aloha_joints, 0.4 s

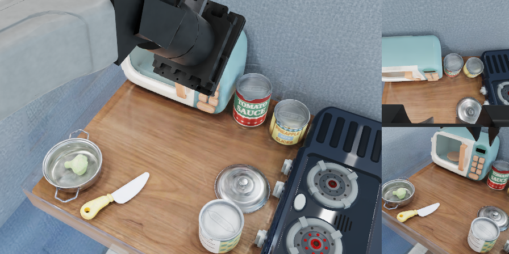R joints -10 81 75 -43 -5 -6, 353 -53 213, 65 -3 -76, -4 -100 1, 33. Camera 18 -218 623, 52 28 -81, 47 -88 0
[-0.172, 1.421, 1.303, -0.745, -0.079, -0.112, 0.45]

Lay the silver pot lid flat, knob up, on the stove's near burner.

[-0.294, 1.673, 1.396, -0.876, -0.123, -0.269, 0.47]
